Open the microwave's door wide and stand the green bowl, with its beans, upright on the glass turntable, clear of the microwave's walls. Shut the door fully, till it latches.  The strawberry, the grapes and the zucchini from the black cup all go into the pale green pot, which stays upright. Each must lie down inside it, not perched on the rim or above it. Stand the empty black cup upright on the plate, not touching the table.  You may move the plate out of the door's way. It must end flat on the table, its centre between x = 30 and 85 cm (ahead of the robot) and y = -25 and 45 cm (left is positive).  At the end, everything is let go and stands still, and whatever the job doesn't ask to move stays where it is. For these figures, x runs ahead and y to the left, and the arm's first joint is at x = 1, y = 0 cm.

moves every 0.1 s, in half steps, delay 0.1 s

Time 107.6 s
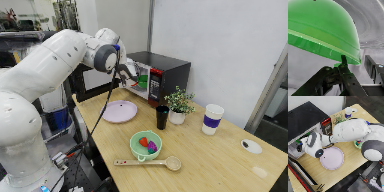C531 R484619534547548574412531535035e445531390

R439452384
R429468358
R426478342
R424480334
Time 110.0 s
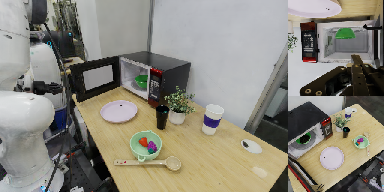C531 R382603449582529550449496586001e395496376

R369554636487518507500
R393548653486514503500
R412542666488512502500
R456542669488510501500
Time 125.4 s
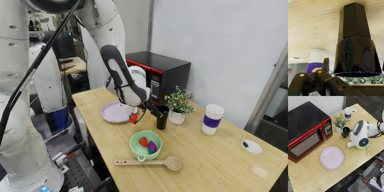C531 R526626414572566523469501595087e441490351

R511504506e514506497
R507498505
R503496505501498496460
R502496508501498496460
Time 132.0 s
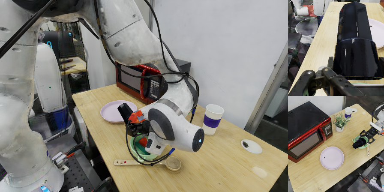C531 R485616383442541570577500564074e452493338

hold
hold
R500504500
R500504500
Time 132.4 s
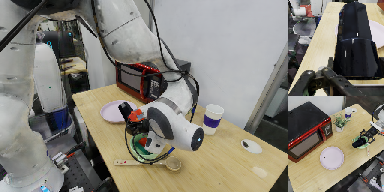C531 R485616383443540571578500563074e451492338

R500504502
R502504502
R502504502
R502504500
R502504500
R502504500
R498498509492498493490
R495492515483498487490
R487476533468498474490
R475454546456498464490
R462434553447498454490
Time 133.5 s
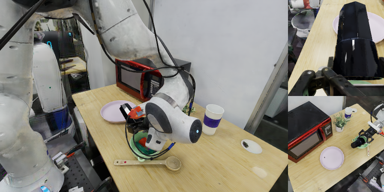C531 R487618387447553566578501562074e444488338

R452420555440496449490
R446420554439496443490
R446428552441496441490
R446444554442492439490
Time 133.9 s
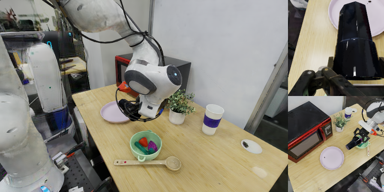C531 R482609398463582543577501564074e423480333

R450458554444490438490
R456474561446486436490
R461486566448484435490
R462498573451480435490
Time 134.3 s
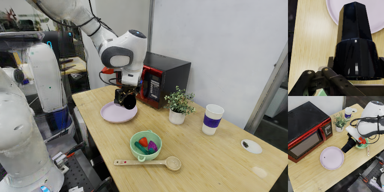C531 R475604409490598515573497568074e409477330

R466506581454476436490
R470512590454472436490
R476516601454470438490
R480522608453470441490
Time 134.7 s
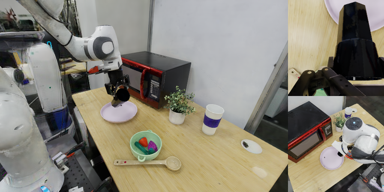C531 R467604421523597493561491579074e408478337

R483524614453470441490
R484526620453472441490
R484526626455472440490
R488540617460476447490
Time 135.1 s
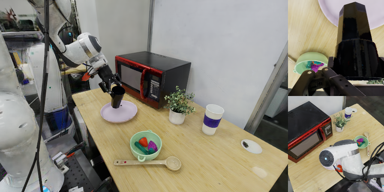C531 R461607435554582478545494589074e416483353

R492554608466478454490
R504568577475486469490
R515574552483494479490
R525568531489498488490
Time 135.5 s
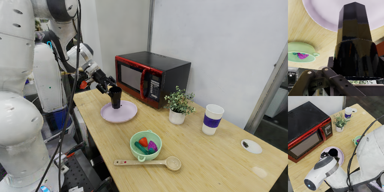C531 R456616446569568474536499593074e424494371

R531558520494500491490
R530542514494498493490
R525530513496498493490
R521512512496496493490
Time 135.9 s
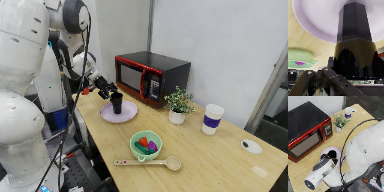C531 R458626447569567472537501593074e427500378

R519502512496496493490
R519502510496496493490
R519502510499496494490
R519502510499496494514
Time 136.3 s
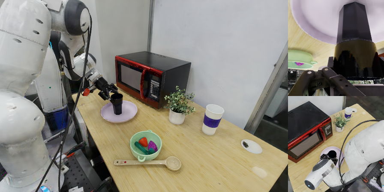C531 R458626447569566472537500593074e427502379

R519502510499498494514
R516502509497498495514
R511500504497498497508
R505496503
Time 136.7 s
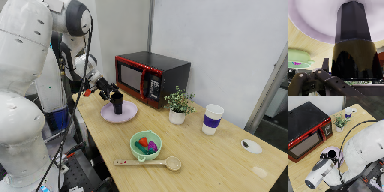C531 R460627449571565473536500593088e427503380

R500494500
R500490498
R500492498
R500494498
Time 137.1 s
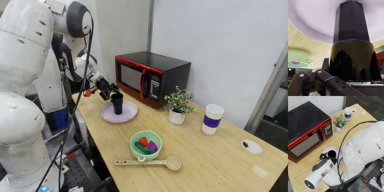C531 R460627449572564473536500593088e427503381

R500494498
R500496498
R500496498
R500496498
R500496498
R500496498
R480480504
R459468511
R441454519
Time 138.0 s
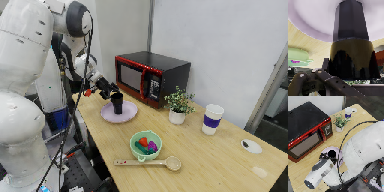C531 R459625450572564473535500594088e426503380

R427448522
R421442521
R421440521499506504500
R425424520499506504500
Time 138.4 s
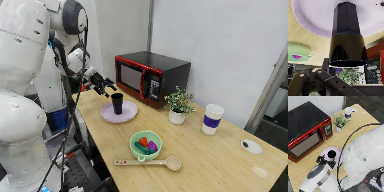C531 R449616454573563475533499594088e422501380

R426412520499506504500
R436408518499504504500
R444410514499504506500
R462440506497504507500
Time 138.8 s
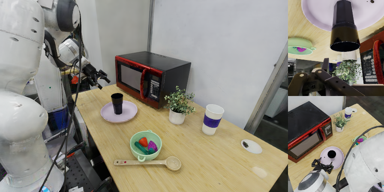C531 R439602458574563475533498594088e418498378

R479470498497506507500
R491496496497506505500
R494510493497506505500e495502503
R495514495497506507500e495504505
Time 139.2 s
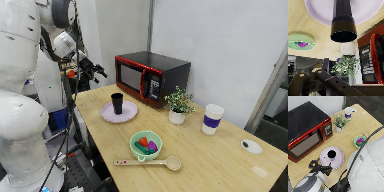C531 R437597458574563475534499594088e416496376

R495514495497504507500
R496510499499504504500
R497506503
R497506505
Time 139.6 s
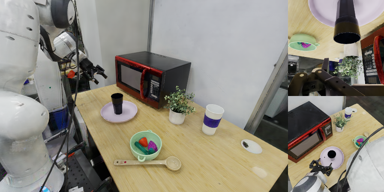C531 R437598457572564472536500593088e415496377

R497506505
R499506504
R499506504
R501506504
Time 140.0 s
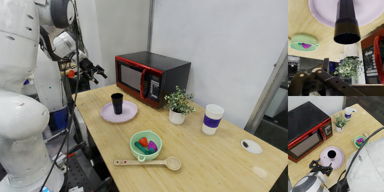C531 R437598457572564472536500593088e415497377

R500504502
hold
hold
hold
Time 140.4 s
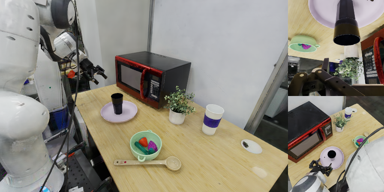C531 R436599458571564472536501593088e415497377

hold
hold
hold
hold
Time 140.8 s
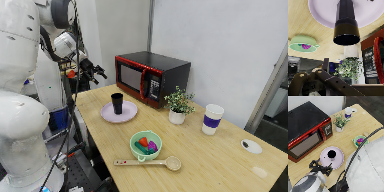C531 R436599458571564472536501593088e415497377

hold
hold
hold
hold
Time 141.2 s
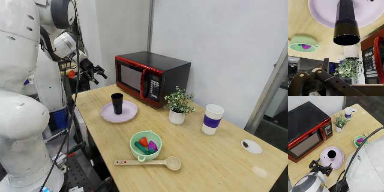C531 R436599458571564472536501593088e415497377

hold
hold
hold
hold
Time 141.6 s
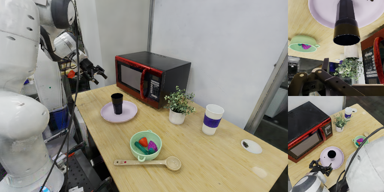C531 R436599458571564472536501593088e415497377

done
